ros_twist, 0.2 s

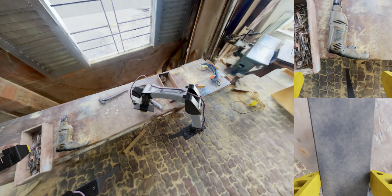R 331 -145 79, 8 10 -99, 82 -58 1, 58. L 272 475 314, 46 -1 -89, -1 -100 0, 94. Camera 62 -41 724, 45 -22 -87, -44 -90 0

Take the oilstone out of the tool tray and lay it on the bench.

right_twist: {linear: {x: -0.012, y: 0.129, z: -0.039}, angular: {x: -0.01, y: 0.01, z: 0.32}}
right_gripper: {position: 0.017}
left_twist: {linear: {x: 0.000, y: 0.000, z: 0.000}, angular: {x: 0.00, y: 0.00, z: 0.00}}
left_gripper: {position: 0.094}
